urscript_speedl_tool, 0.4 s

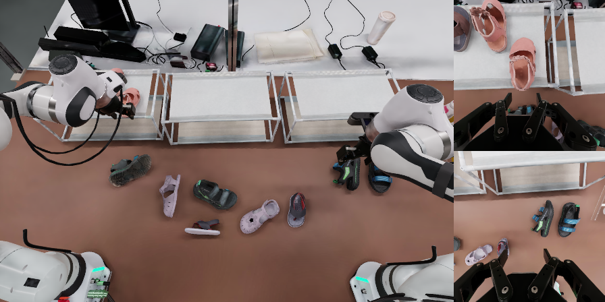R 430 771 347, 0 100 0, 100 0 0, 85. L -406 787 555, 2 97 24, 100 -1 -3, 59. Camera 1012, 0 89 46, 100 0 0

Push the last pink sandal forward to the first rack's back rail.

speedl(in_tool([0.000, 0.000, 0.000, 0.00, 0.00, 0.00]), a=5) # right
rq_move(1) # right
speedl(in_tool([0.031, 0.003, 0.009, -0.01, 0.12, 0.03]), a=5) # left
rq_move(152) # left
